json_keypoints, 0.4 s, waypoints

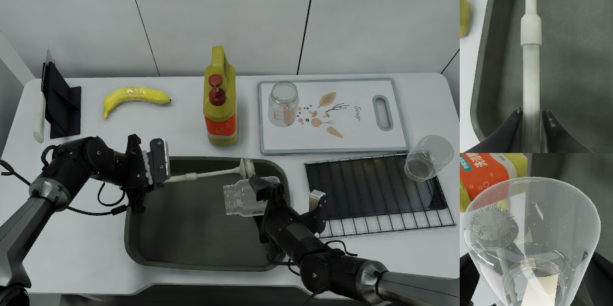R 266 -10 138, 71 48 -51, -55 -7 -83, 76. L 302 196 143, 21 -32 -92, -97 -16 -17, 15. Camera -5 0 869, 46 6 -89, 3 -100 -5
{"right": {"points": [181.0, -67.7, 199.2, 292.5, -5.9, 178.0, 240.1, -13.1, 98.1]}, "left": {"points": [276.8, 233.6, 253.8, 285.3, 192.8, 139.9, 319.0, 198.3, 145.7]}}

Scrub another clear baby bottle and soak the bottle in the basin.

{"right": {"points": [181.0, -67.7, 199.2, 286.7, -6.7, 169.1, 245.9, -12.3, 106.9]}, "left": {"points": [270.5, 264.3, 252.5, 284.6, 225.3, 139.5, 304.1, 228.0, 142.8]}}
